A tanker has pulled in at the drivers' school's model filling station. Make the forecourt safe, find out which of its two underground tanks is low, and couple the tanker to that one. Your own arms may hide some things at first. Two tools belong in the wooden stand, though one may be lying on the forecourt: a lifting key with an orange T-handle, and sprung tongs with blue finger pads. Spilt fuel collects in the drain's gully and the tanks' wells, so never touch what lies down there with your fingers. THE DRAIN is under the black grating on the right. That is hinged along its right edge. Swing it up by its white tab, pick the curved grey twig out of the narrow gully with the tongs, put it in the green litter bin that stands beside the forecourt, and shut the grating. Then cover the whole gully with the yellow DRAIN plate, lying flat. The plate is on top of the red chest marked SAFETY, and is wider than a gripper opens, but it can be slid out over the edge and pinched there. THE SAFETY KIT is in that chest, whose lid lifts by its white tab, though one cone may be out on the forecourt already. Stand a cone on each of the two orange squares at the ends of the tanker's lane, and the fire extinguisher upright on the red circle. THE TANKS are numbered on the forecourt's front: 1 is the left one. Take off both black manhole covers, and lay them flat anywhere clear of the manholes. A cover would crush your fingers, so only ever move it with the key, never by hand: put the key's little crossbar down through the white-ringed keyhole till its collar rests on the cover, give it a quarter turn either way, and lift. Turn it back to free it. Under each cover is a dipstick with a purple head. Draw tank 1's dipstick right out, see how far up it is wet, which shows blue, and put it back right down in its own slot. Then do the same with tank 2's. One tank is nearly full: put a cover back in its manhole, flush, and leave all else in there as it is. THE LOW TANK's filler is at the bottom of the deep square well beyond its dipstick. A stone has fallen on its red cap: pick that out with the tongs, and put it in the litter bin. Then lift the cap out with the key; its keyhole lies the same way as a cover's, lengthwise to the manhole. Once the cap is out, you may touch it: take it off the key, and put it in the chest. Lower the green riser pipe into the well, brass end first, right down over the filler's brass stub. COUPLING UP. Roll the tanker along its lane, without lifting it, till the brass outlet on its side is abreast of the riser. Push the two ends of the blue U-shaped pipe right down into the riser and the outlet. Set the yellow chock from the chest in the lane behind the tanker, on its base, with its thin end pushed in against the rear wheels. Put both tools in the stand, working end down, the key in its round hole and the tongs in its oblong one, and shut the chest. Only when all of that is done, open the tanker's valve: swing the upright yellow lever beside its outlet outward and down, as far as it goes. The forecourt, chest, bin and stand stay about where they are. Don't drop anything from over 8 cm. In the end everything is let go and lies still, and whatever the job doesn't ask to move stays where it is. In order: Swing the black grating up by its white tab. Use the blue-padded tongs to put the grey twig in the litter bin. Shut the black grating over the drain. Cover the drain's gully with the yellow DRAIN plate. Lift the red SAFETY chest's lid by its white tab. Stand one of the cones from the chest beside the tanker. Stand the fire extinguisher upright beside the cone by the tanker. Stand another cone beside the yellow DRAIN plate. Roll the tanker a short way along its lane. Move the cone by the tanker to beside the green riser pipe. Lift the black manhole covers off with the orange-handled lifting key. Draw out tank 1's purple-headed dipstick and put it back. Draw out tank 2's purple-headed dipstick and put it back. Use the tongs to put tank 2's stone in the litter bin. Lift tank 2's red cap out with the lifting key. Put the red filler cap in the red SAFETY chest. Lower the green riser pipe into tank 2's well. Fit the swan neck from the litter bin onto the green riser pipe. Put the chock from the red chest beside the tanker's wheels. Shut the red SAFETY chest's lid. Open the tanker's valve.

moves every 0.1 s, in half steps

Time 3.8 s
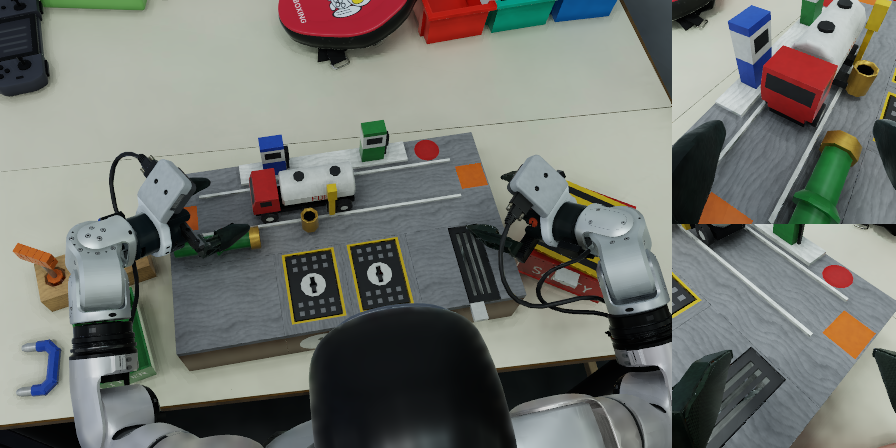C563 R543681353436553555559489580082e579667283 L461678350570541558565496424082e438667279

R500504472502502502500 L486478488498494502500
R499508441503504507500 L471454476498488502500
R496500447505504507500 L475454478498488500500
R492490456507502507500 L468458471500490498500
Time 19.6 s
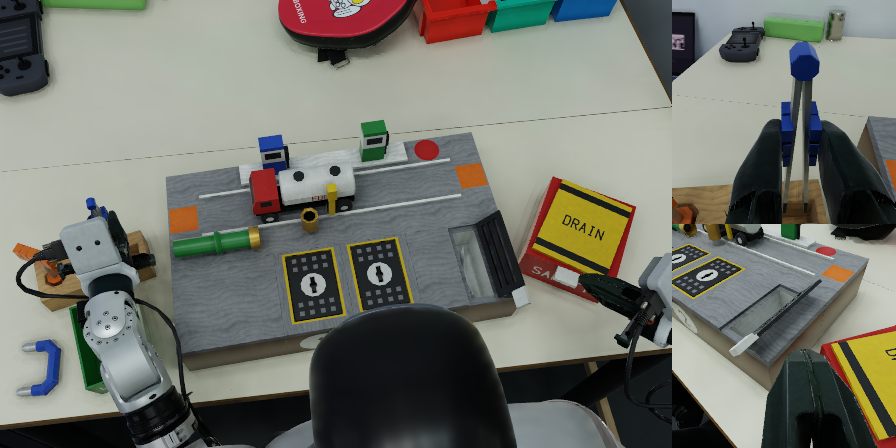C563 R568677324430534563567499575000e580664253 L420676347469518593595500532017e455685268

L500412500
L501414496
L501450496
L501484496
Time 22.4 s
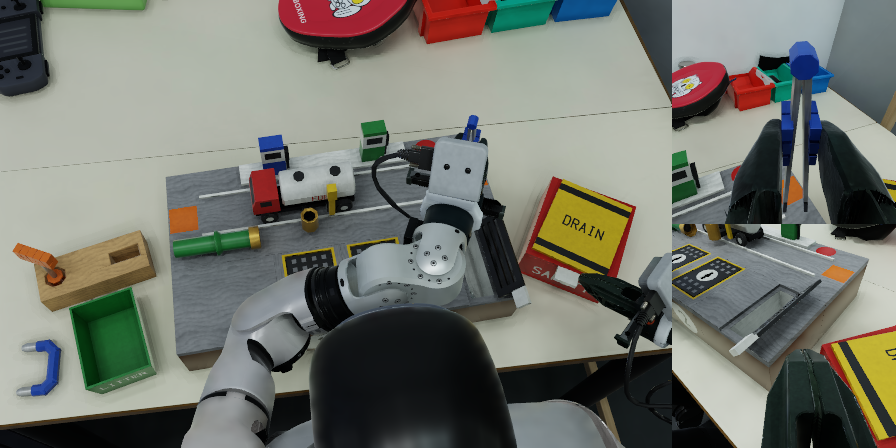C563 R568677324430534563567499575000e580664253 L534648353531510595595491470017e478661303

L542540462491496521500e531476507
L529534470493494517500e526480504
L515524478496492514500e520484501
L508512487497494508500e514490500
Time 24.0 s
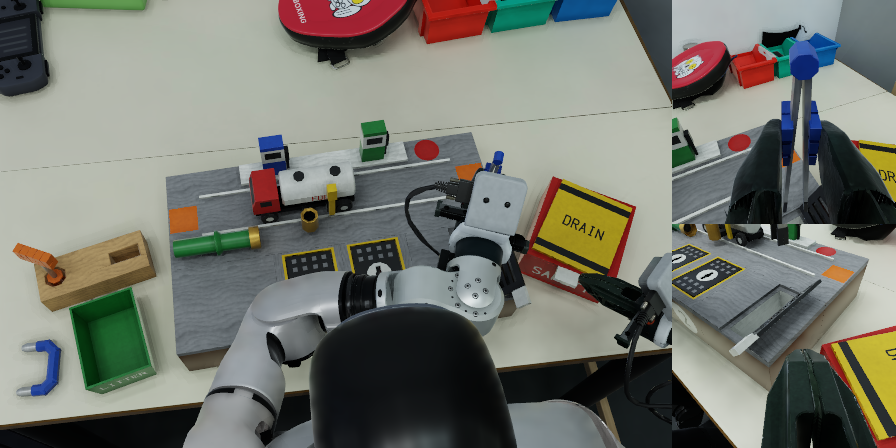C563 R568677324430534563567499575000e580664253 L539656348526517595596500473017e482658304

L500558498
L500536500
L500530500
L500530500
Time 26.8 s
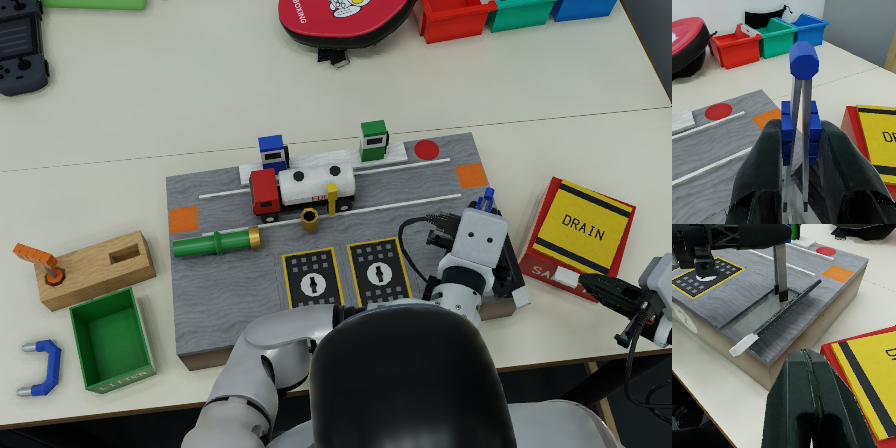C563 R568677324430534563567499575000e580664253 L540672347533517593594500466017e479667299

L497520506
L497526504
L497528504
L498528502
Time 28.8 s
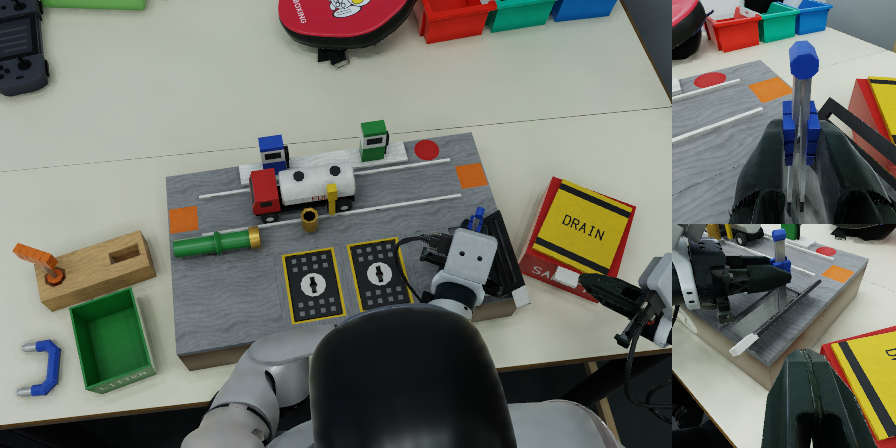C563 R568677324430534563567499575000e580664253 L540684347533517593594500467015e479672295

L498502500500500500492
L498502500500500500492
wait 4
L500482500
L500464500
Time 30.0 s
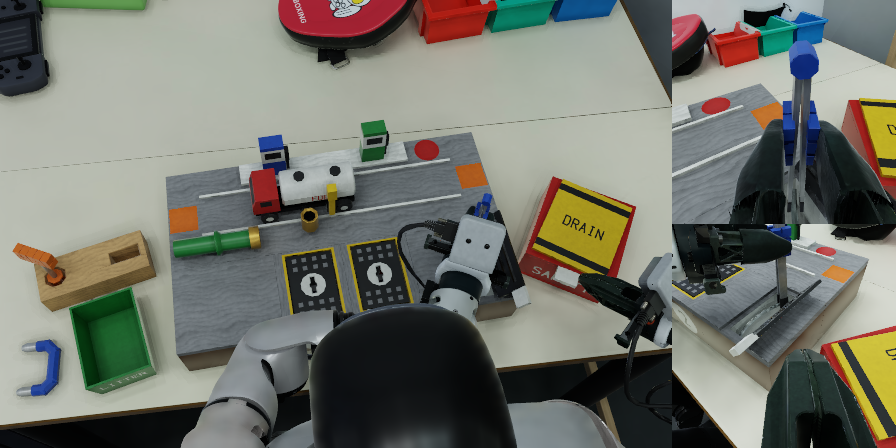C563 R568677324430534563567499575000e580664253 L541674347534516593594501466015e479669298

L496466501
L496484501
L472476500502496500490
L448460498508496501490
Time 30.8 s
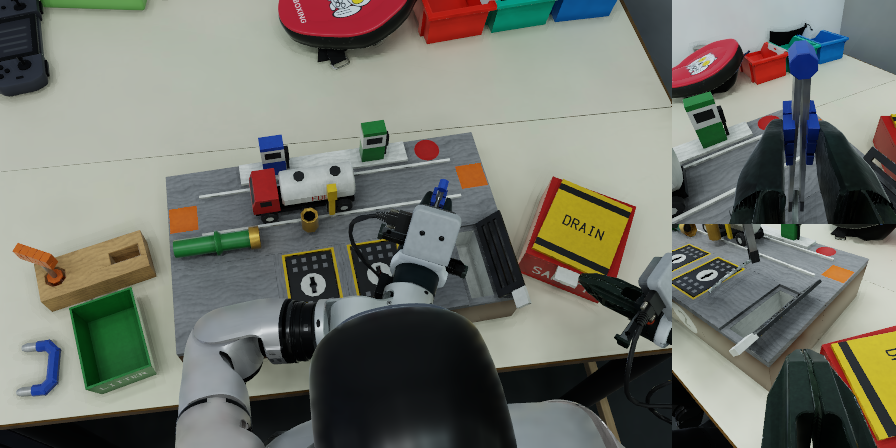C563 R568677324430534563567499575000e580664253 L524664346530511595595505469015e464666300

L427476487508500497490
L427478487508500497490
L429474487510500498490
L427472487510500498490
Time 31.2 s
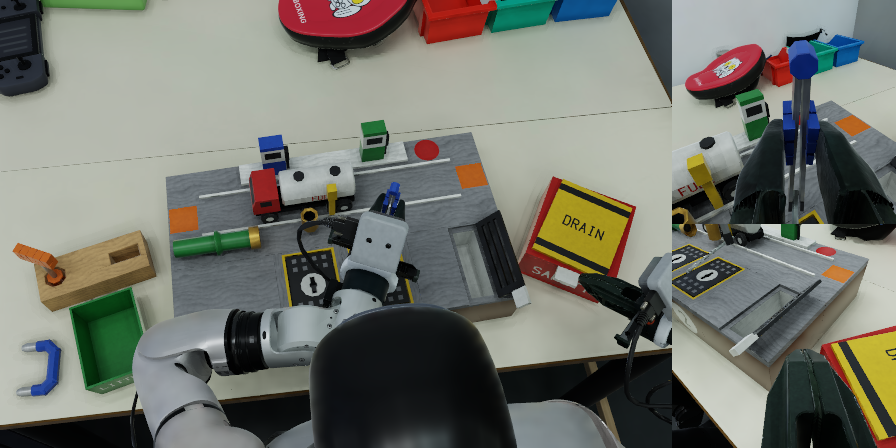C563 R568677324430534563567499575000e580664253 L510663344528507596595507471015e451664295

L427474489510500498490
L429476487513500496490
L429476487513500496490
L431476488513500496490
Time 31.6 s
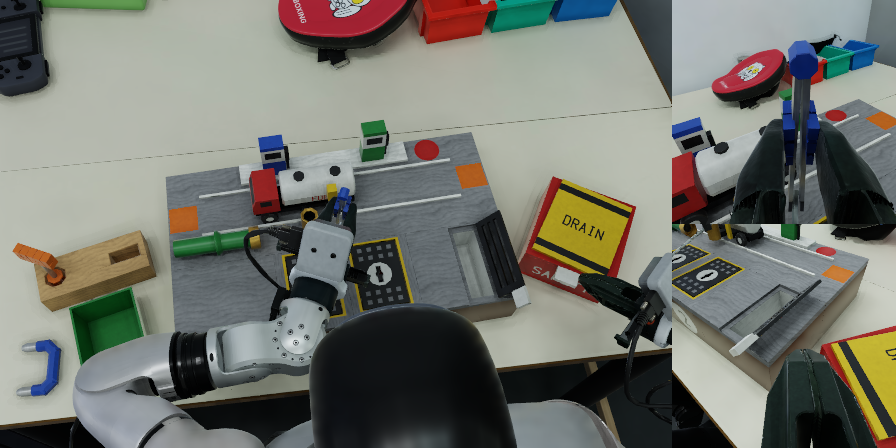C563 R568677324430534563567499575000e580664253 L497662342527504596596509473015e439662287

L427476489515500496490
L429478487515500496490
L429476489515500496490
L429476489514500498490
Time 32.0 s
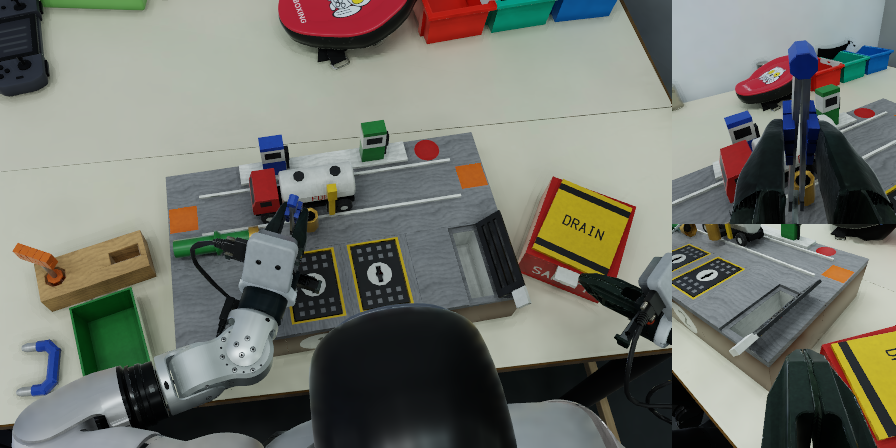C563 R568677324430534563567499575000e580664253 L482660340526499597596510475015e430655273

L425480491514500498490
L424484493514498498490
L425484491514498498490
L421484490514498498490
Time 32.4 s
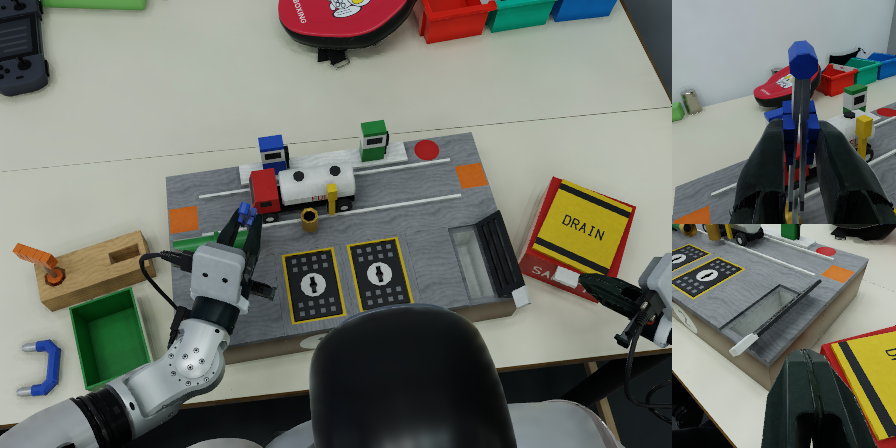C563 R568677324430534563567499575000e580664253 L469660337525494597596511476015e426647263

L427486491514496500490
L426488493514496498490
L423492491514494498490
L436494493510494499490
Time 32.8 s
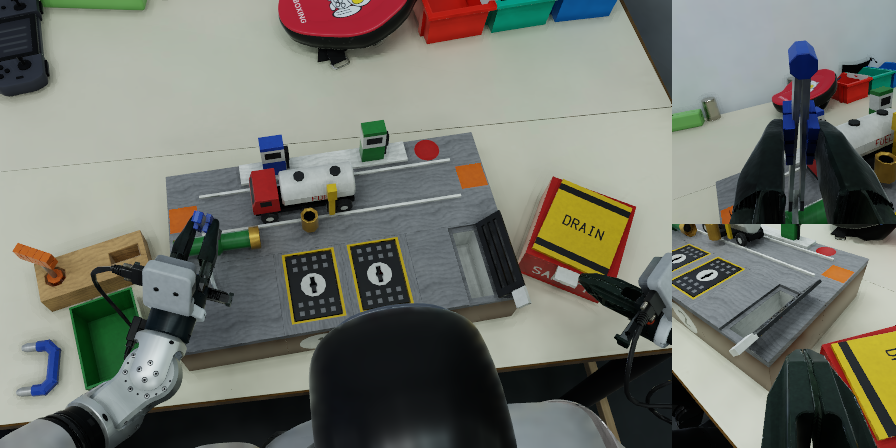C563 R568677324430534563567499575000e580664253 L457660335523487596597512478015e426642259

L434498492506490499490
L427502491503488496490
L417508490496486497490
L419508490494486497490
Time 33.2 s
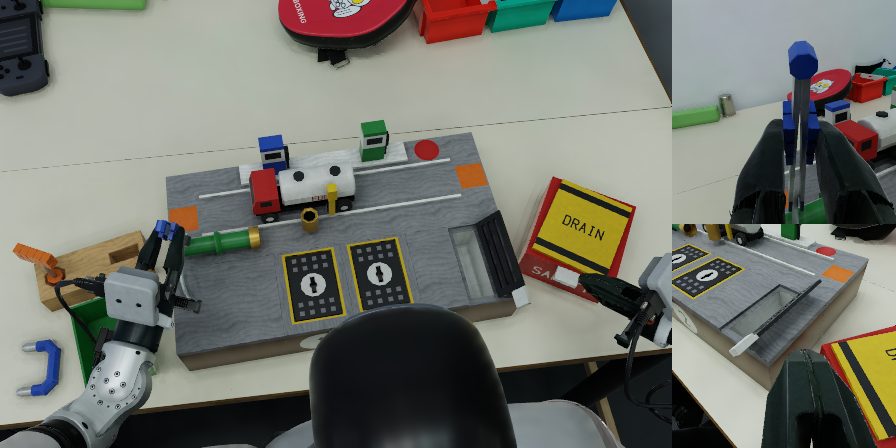C563 R568677324430534563567499575000e580664253 L447661333519487597598510482015e426640257

L425508489492486497490
L429510489490488497490
L435510490488488498490
L437512491488488498490
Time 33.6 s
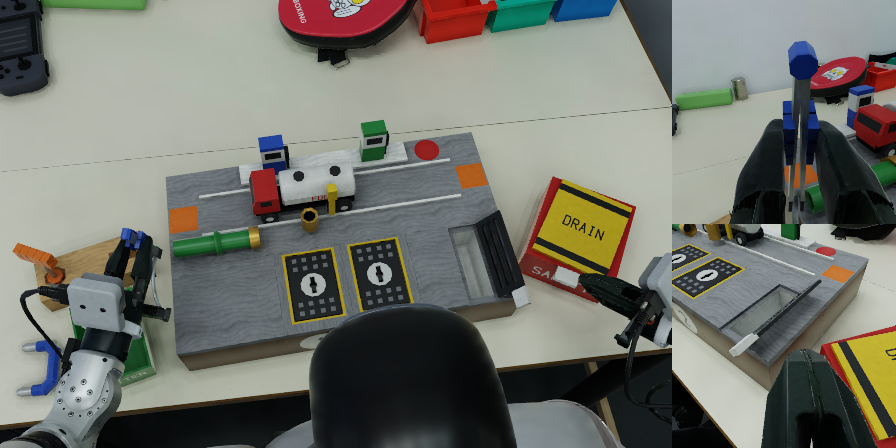C563 R568677324430534563567499575000e580664253 L438663331516493599599507485015e426637256

L441512489488490498490
L443512490488490498490
L447512490488490500490
L449514488488488500490
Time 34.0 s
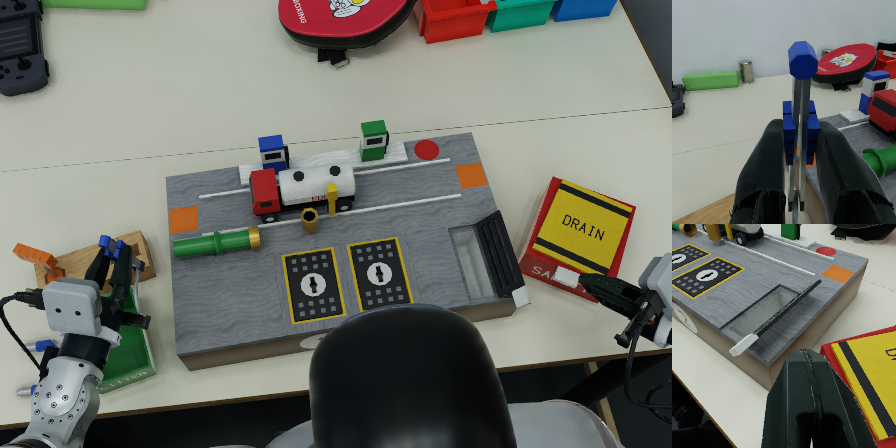C563 R568677324430534563567499575000e580664253 L432666329513499599599503487015e427635255

L451518489488490500490
L453520487488490502490
L455522487488490502490
L458524486486490502490
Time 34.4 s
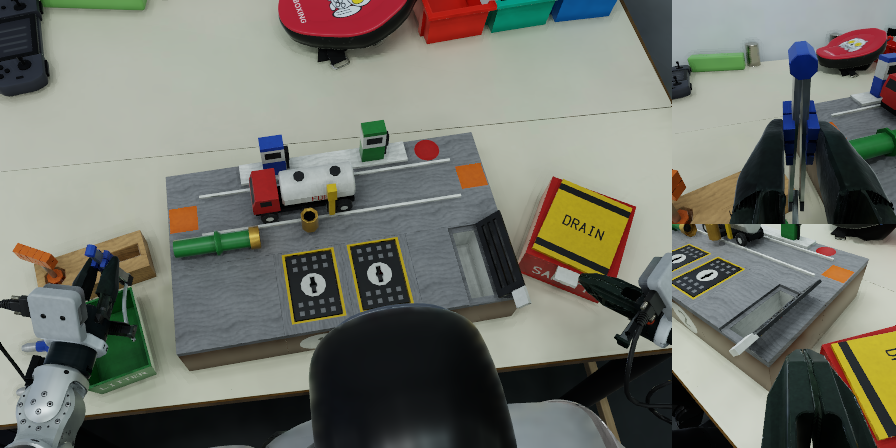C563 R568677324430534563567499575000e580664253 L427670328511506599599501489015e427634255

L462524486486490502490
L466522487488490502490
L471518490490492502490
L475510492493492503490
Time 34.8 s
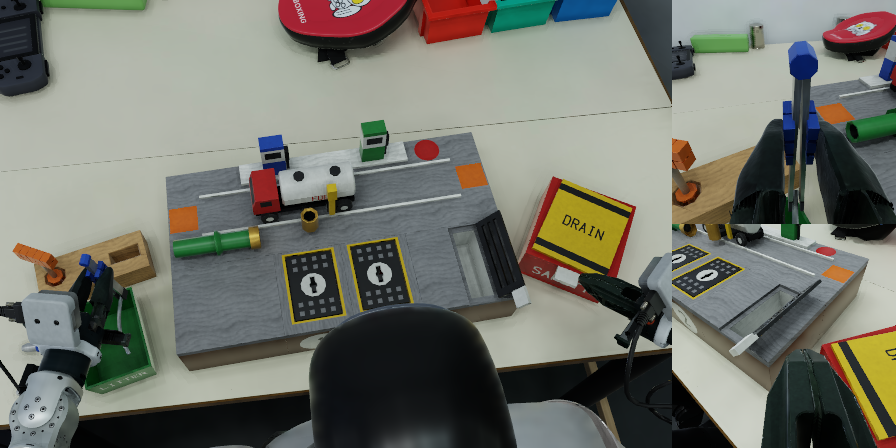C563 R568677324430534563567499575000e580664253 L425674326509512599600499491015e427634255

L477508493495492503490
L477510491493492503490
L477514491493494503490
L477516491493494503490
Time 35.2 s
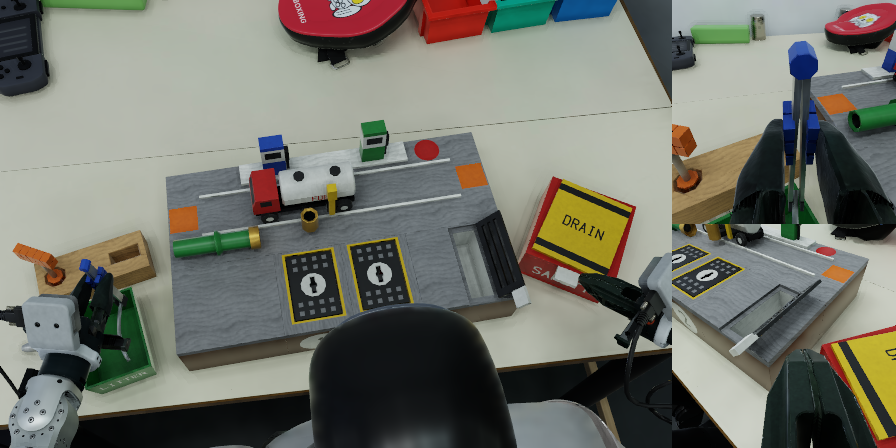C563 R568677324430534563567499575000e580664253 L424676325509515598600498491015e427634255

L479510493495494503490
L481506495495494503490
L482502497497494504490
L482500497497494504490
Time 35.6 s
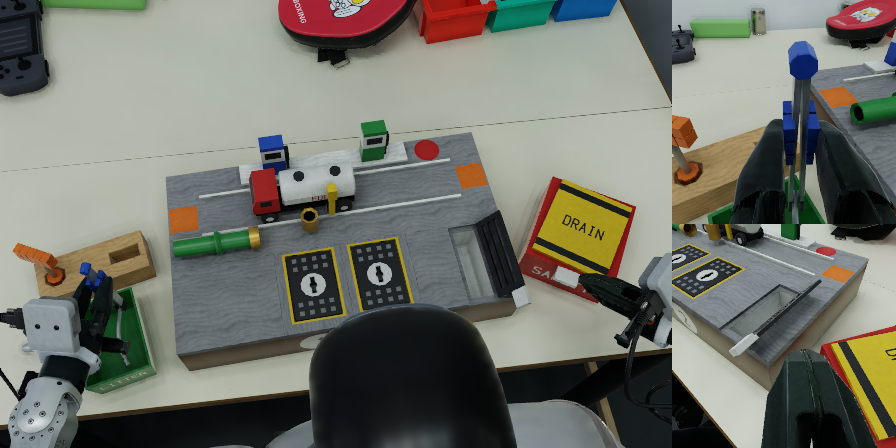C563 R568677324430534563567499575000e580664253 L424677325509517598600498492015e427635255

L482498497499494504490
L482498497499494504490
L484498498499494504490
L488498498
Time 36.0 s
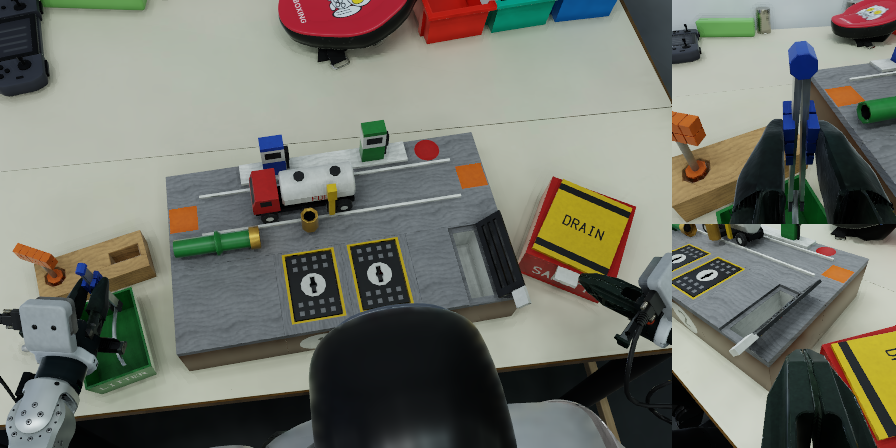C563 R568677324430534563567499575000e580664253 L423677324507517598600499494015e427635255

L494498499
L496498499
hold
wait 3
L500508502502500502490
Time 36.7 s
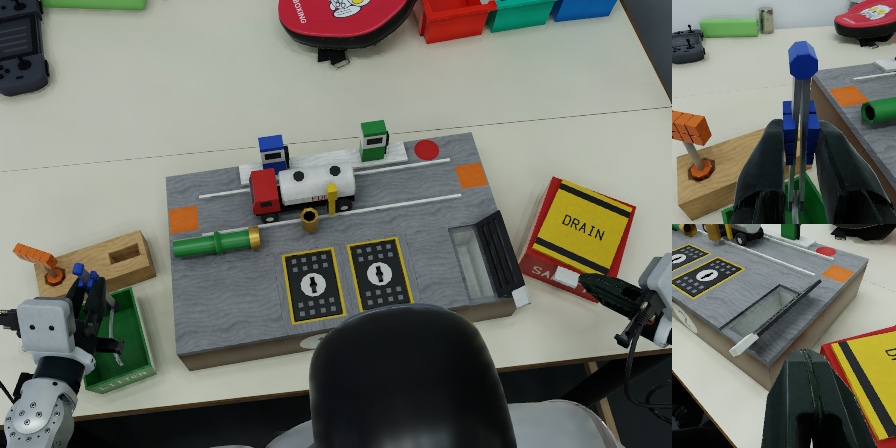C563 R568677324430534563567499575000e580664253 L422677324505517598600500495015e427635255

L497514504503500505490
L499524504
L506530503
L506532501
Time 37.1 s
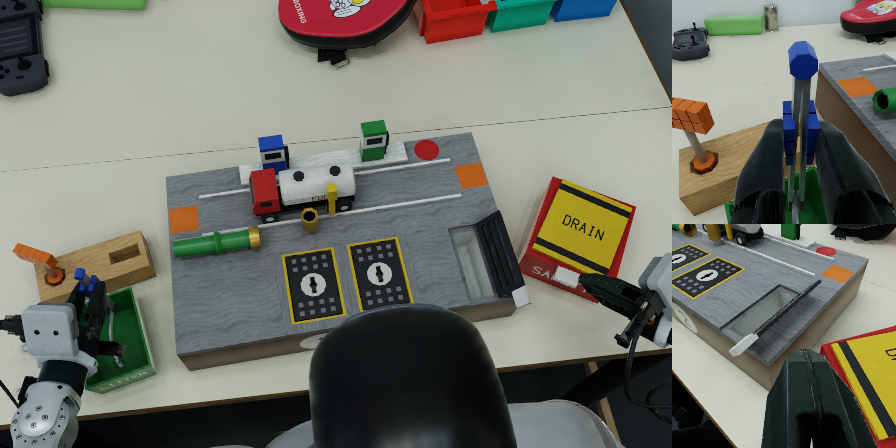C563 R568677324430534563567499575000e580664253 L421682324504516599600501496015e426639255

L506532501
L506530501
L506528501
L506518503
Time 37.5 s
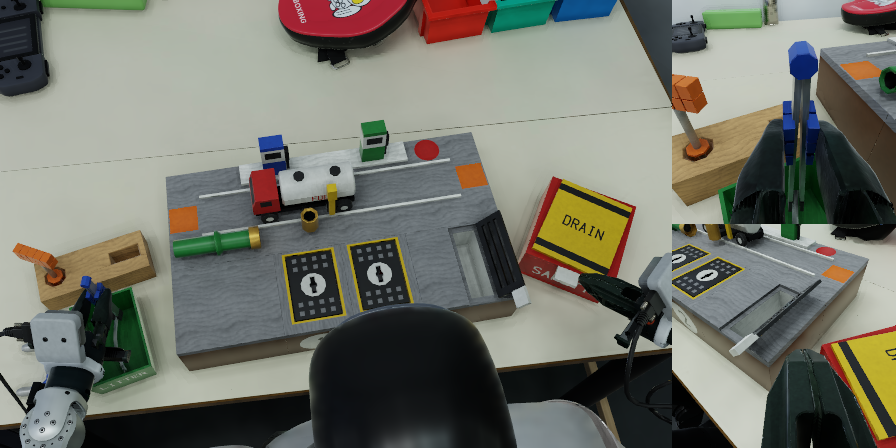C563 R568677324430534563567499575000e580664253 L421686324504516599600501496015e426644255

L506516503
L508516503
L508518501
L508518501
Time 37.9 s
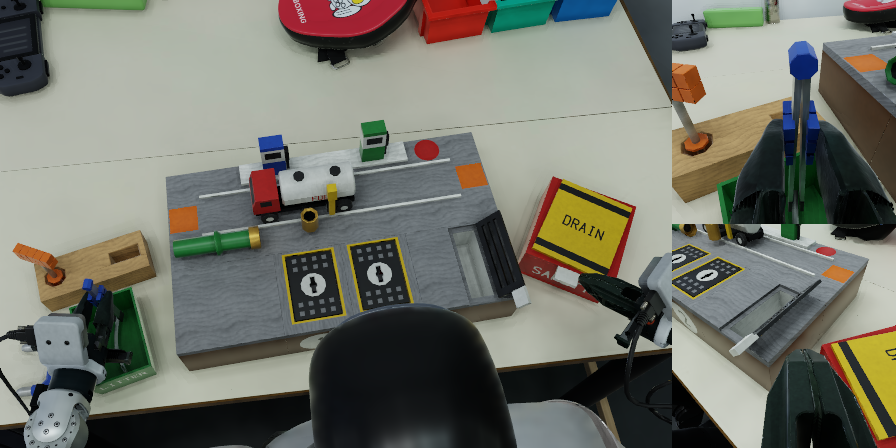C563 R568677324430534563567499575000e580664253 L420689324503515599600502497015e426647255

L508516501
L508514501
L510510499
L510508499
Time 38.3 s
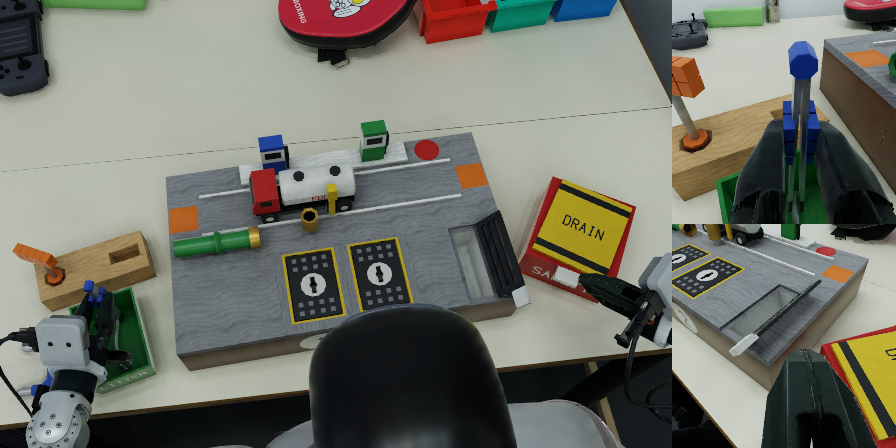C563 R568677324430534563567499575000e580664253 L420690325503515599600502496015e427648255

L510506499498504500514
L510506499
L510506501498502498496
L508504501500502498488
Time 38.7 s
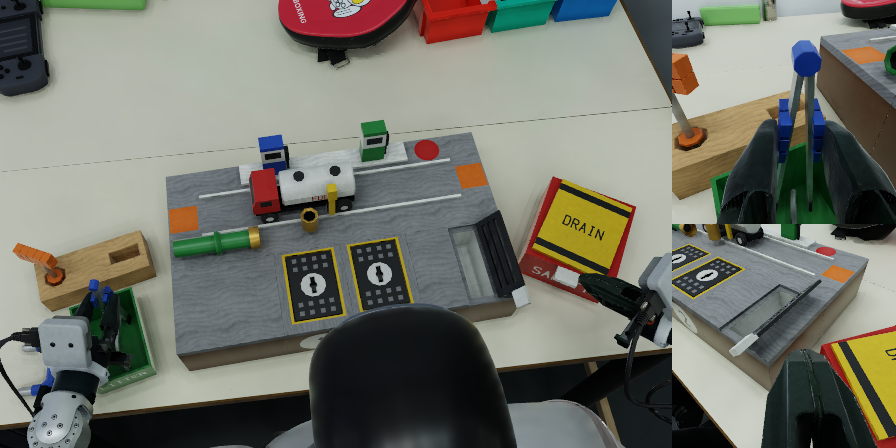C563 R568677324430534563567499575000e580664253 L421691324504516599600502495020e427649255

L506502501500502500493
hold
hold
hold
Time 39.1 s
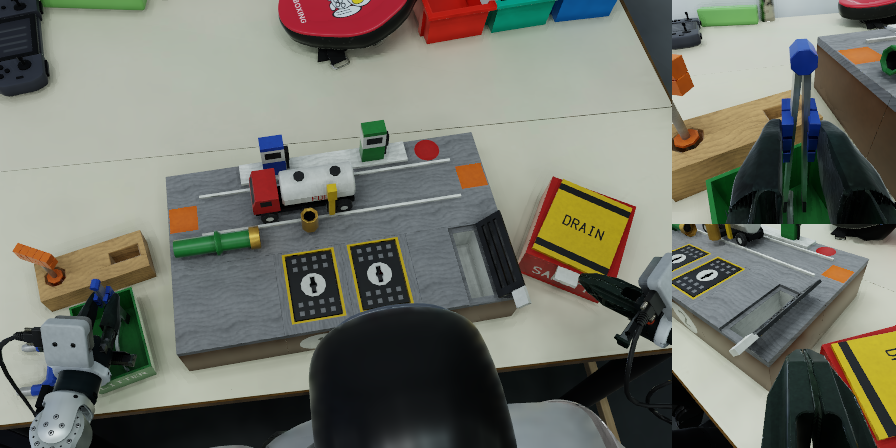C563 R568677324430534563567499575000e580664253 L422691325505515599600502495017e427649256

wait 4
L500482500
L500464500
L500448502
L500446502
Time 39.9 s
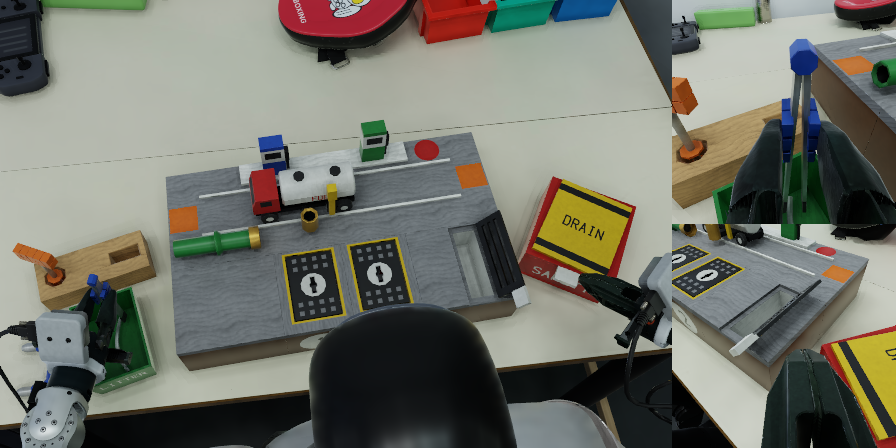C563 R568677324430534563567499575000e580664253 L422686324506517598600504493017e426643255

L498444502503496496500
L498442502503496496500
L497460504
L495480503
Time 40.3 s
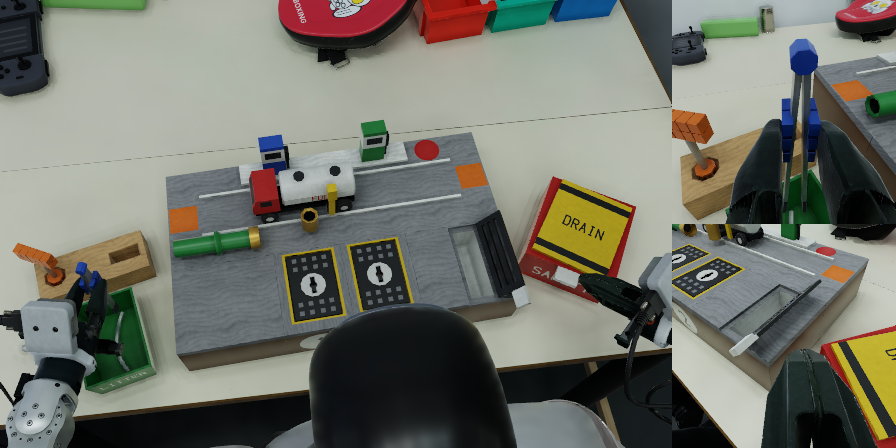C563 R568677324430534563567499575000e580664253 L422678324505518598600503494017e427635255

L495482509505492497500
L493470517506486499500
L494468529506482499500
L495474536504482499500
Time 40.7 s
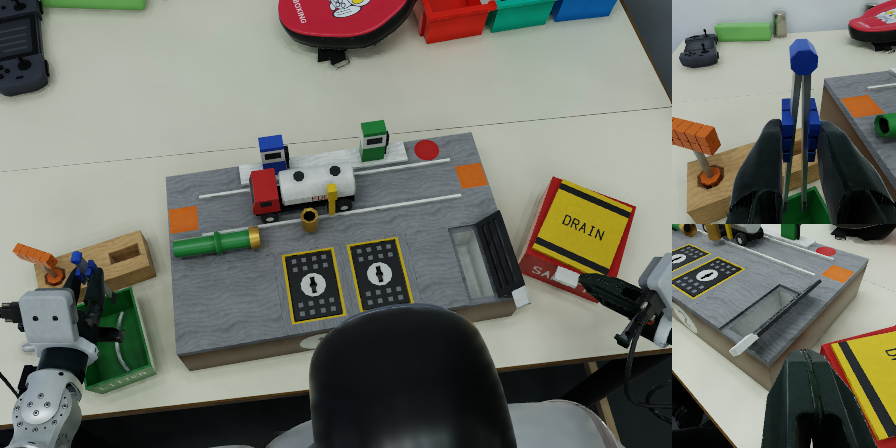C563 R568677324430534563567499575000e580664253 L421675327498516599600502502017e427634255

L498482538504484499500
L499488536504484499500
L499492536504484499500
L499494536504484499500
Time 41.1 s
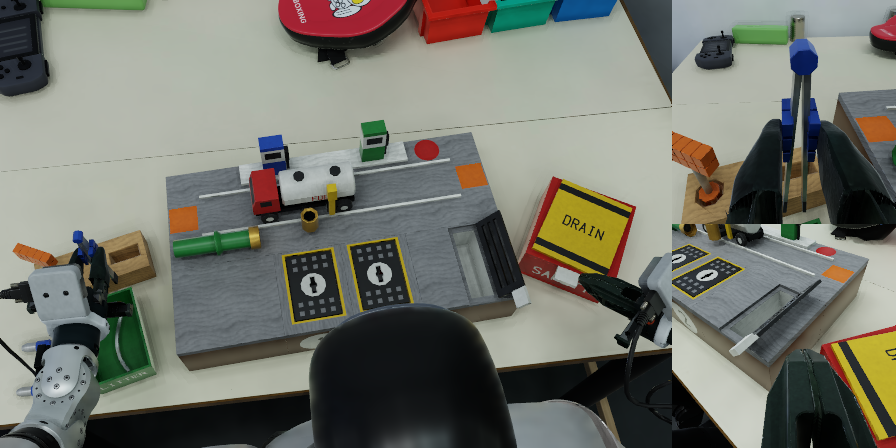C563 R568677324430534563567499575000e580664253 L420675333488516598599501512017e427636257

L498494538504484499500
L498496538504484499500
L497496536504484501500
L495498536504484501500
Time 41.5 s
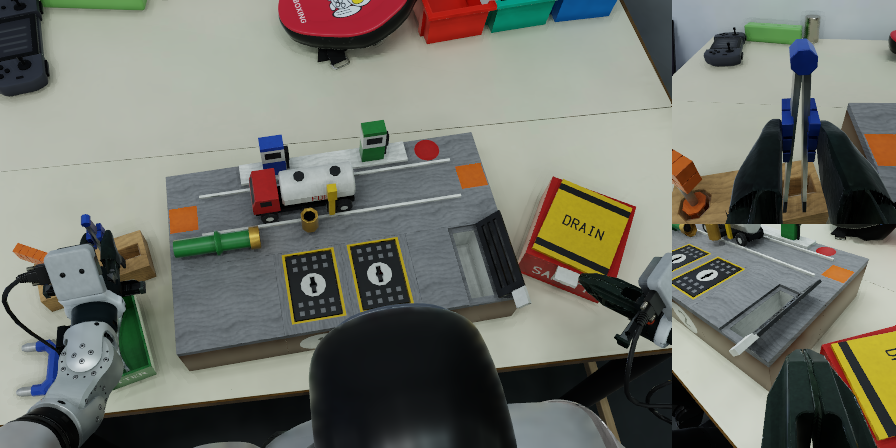C563 R568677324430534563567499575000e580664253 L421676339479516597598499521017e426641259

L493498531506484503500
L494496527506486503500
L495496523506488503500
L493490517506492501500
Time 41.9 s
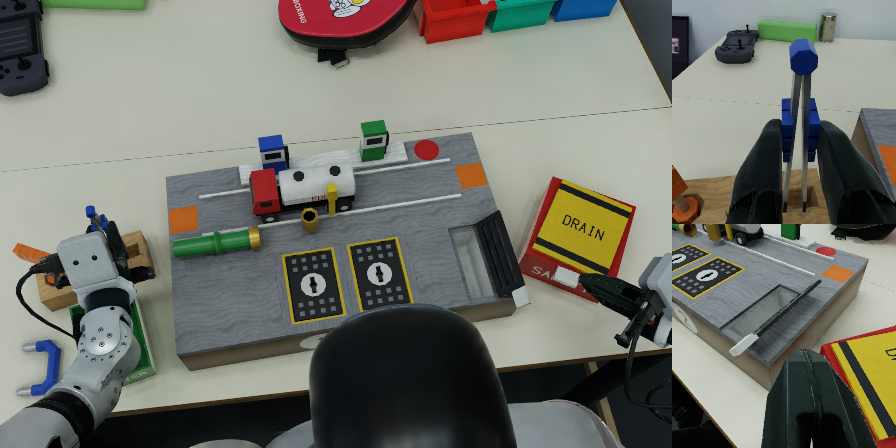C563 R568677324430534563567499575000e580664253 L420678343472516595596500528017e426646262

L496492514506494501500
L496494512506494501500
L500498514506492499500
L498498514506492501500
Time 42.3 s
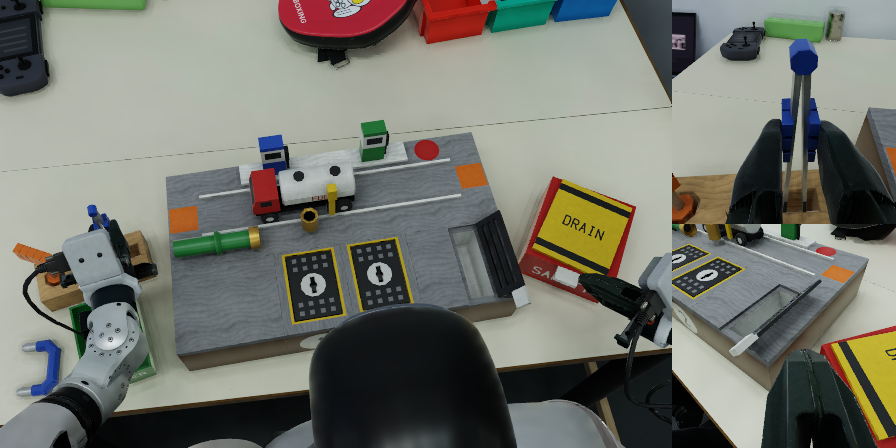C563 R568677324430534563567499575000e580664253 L420681344468516593595499532017e426649263

L499494510506494501500
L499488508506498501500
L499484506506500501500
L501486506506500501500
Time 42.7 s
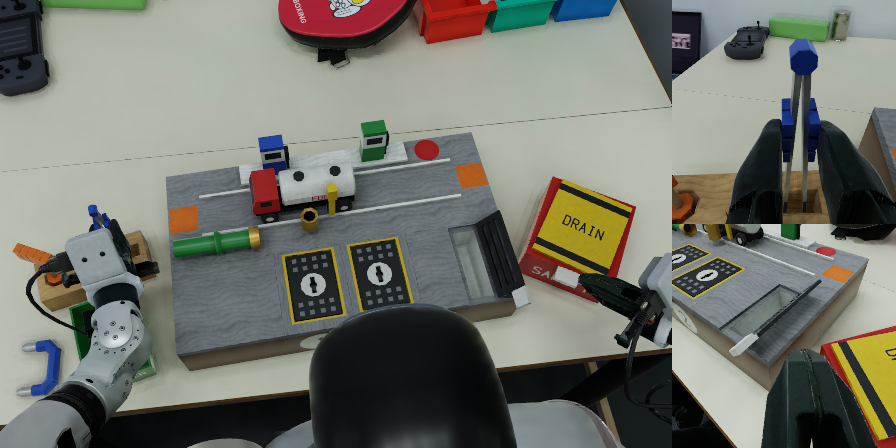C563 R568677324430534563567499575000e580664253 L420681345466516593594500534017e427650264

L501486506506500501500
L501486506506500501500
L499486504
L499488504
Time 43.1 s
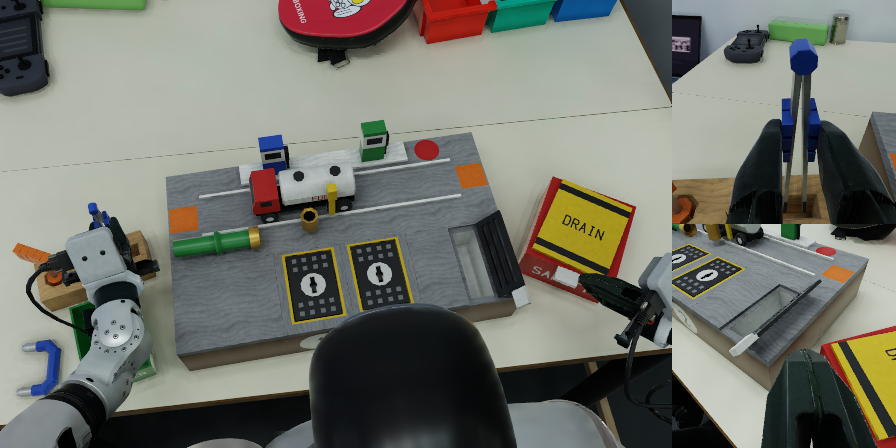C563 R568677324430534563567499575000e580664253 L420680345466515593594500534017e427650264

L499492504
L498496502
hold
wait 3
L500508500
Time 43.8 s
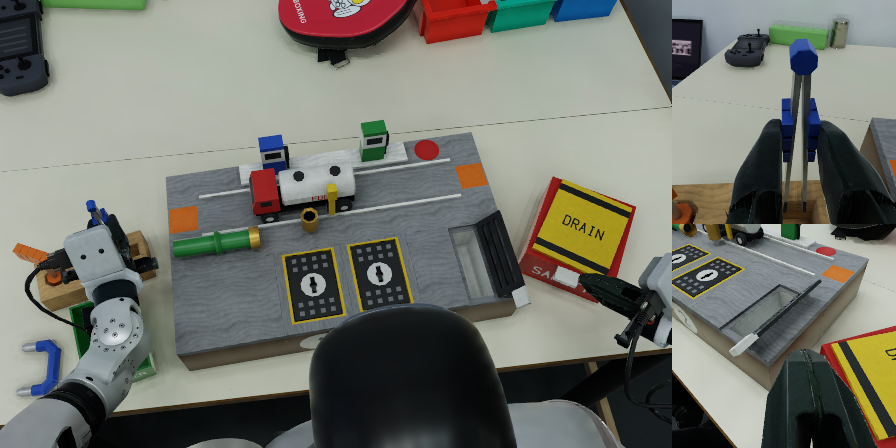C563 R568677324430534563567499575000e580664253 L420680346466513593594499534017e427650265

L502514500
L500522500
L500528498
L498532498
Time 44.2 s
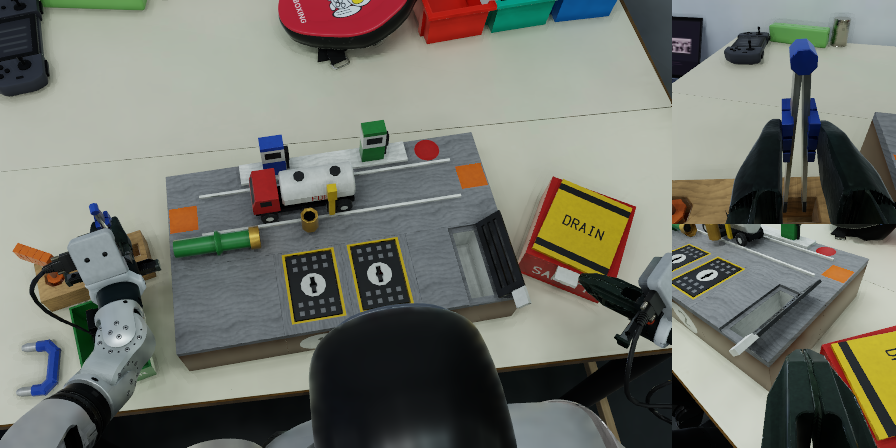C563 R568677324430534563567499575000e580664253 L420682346466512593594499535017e427653265

L500532498
L501526496
L501522496
L500520498
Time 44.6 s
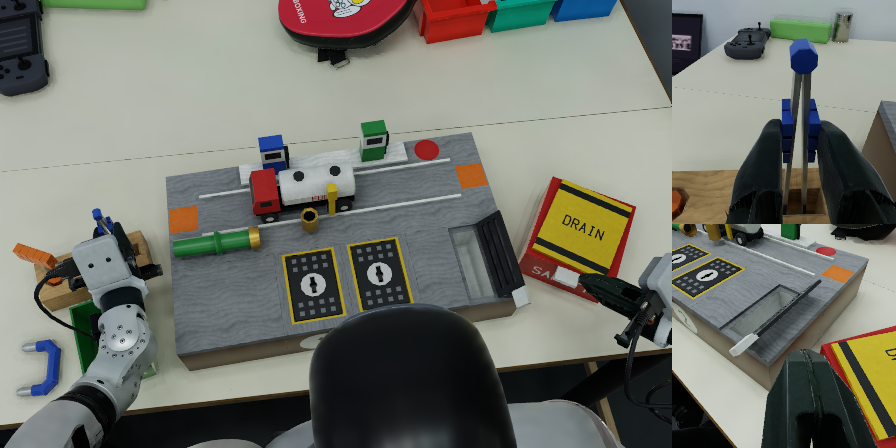C563 R568677324430534563567499575000e580664253 L419686346465513593594499535017e428655266

L500522498
L500520498
L501522496
L501524496
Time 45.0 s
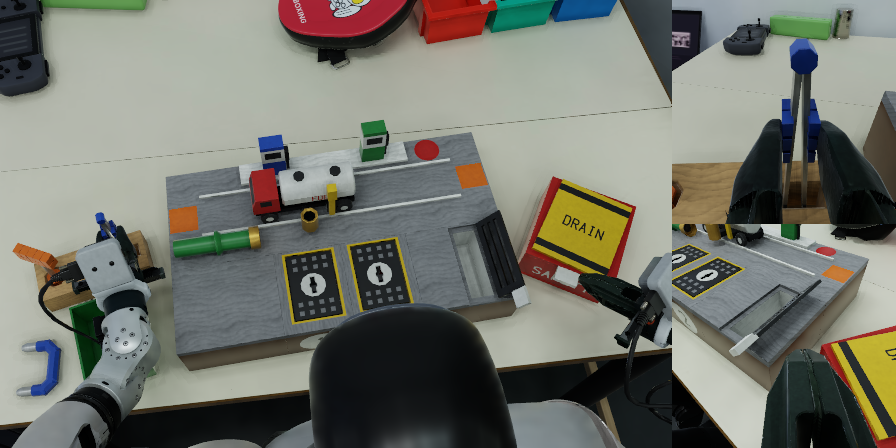C563 R568677324430534563567499575000e580664253 L419689346465513593594499535017e429657266

L501518496
L500512498
L501508496
L503508496
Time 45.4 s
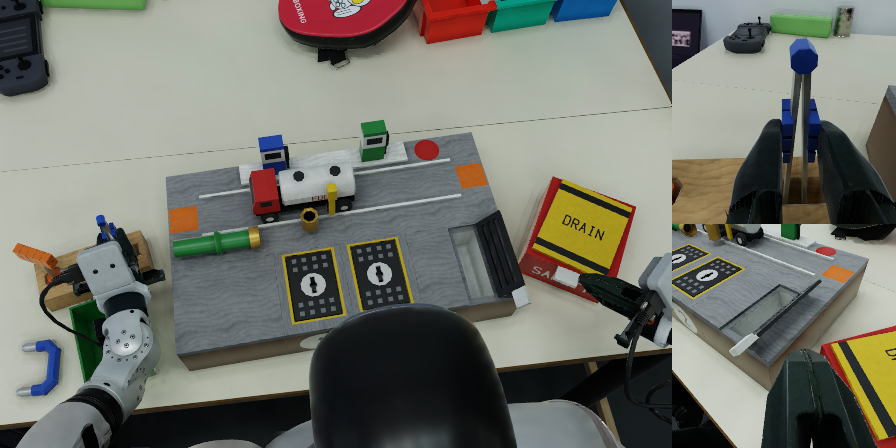C563 R568677324430534563567499575000e580664253 L419690346465512593594499535017e429658266

L503508496
L502506498
L502504498
L502504498
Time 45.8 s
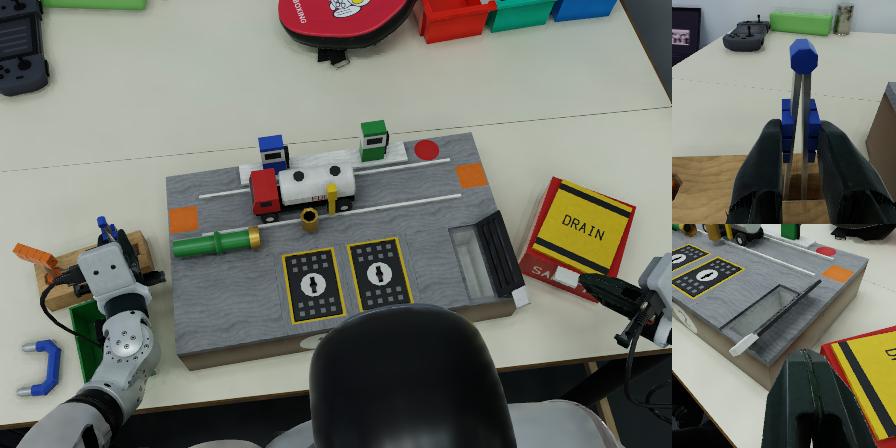C563 R568677324430534563567499575000e580664253 L419690346466513593594500535017e429658266

hold
hold
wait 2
R488518484502504502500 L500500500498500500519
R477538466503508505500 L500500500498500500519
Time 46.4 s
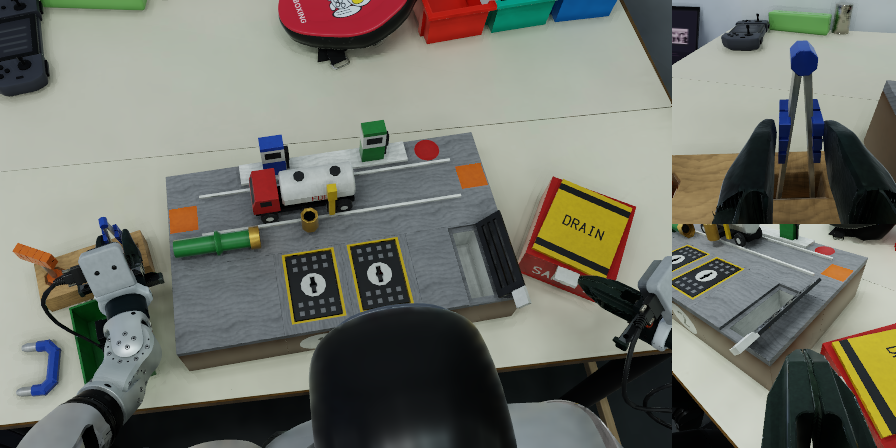C563 R567678323431532565568500573000e579665251 L420691346466514593594499534029e429658266

R468550459505510505500 L498500500498500500511
R467550463508510501500
R466548469508510501500
R466548471506510501500
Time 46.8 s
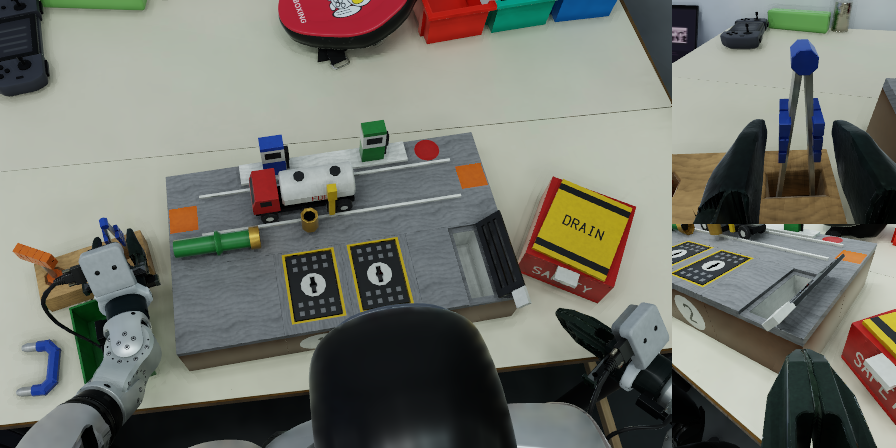C563 R562687316435526571574500567000e569670243 L420691346466514593594500534035e429658266

R470538483506508501500 L504498486
R475530492506508503500 L510496471
R481518503505508505500 L518494460
R487514508505510505500 L522492459
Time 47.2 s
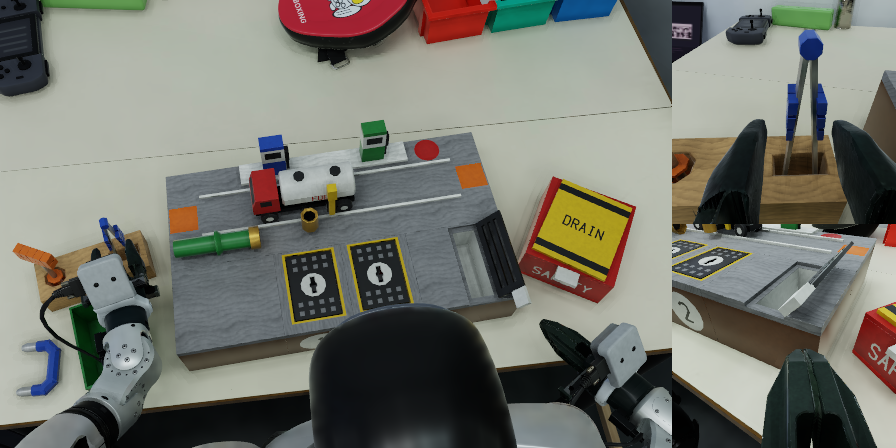C563 R559691316439522576578499562000e563673241 L420690341465515593594500535035e428656264

R487508520504506503500 L518492474
R487506530 L514496490
R487506536 L506498499
R487506536
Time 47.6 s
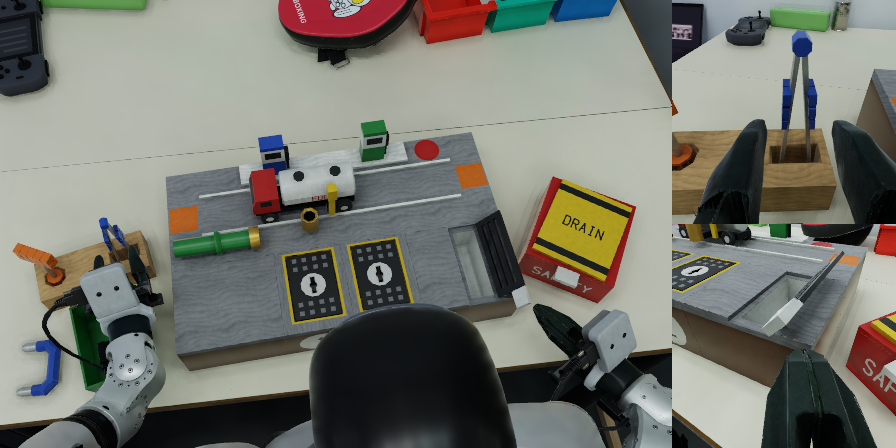C563 R558691320441519578580499560000e563675243 L422689338466514593594499535035e428655262

R491508521 L504500499
R493508507
R486496498
R478484497
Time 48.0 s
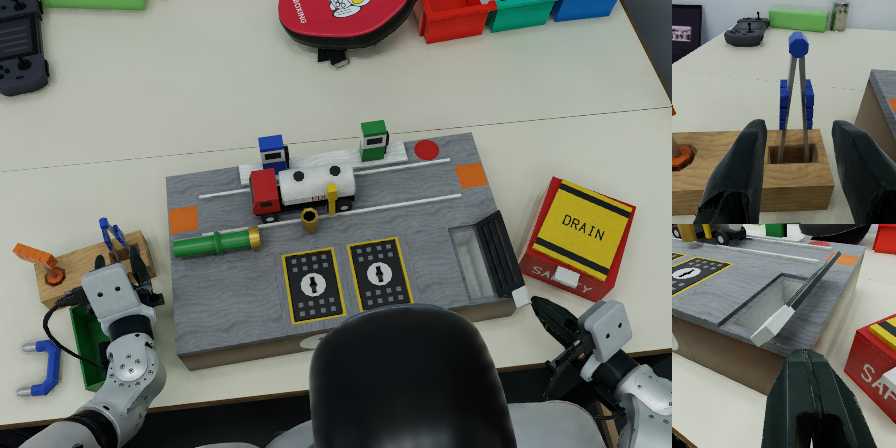C563 R557691323442520579580499560000e564676245 L422689338466514593594499534035e428655262

R468476495
R466476495
R462478494
R458480494
